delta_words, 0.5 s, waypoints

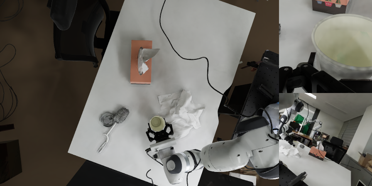R 97 1215 -98, -28 42 86, 95 0 31, 88. Camera 1269, 0 100 5, 100 0 0

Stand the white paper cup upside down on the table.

R left 2 up 5 away 6 cw 1 close 8
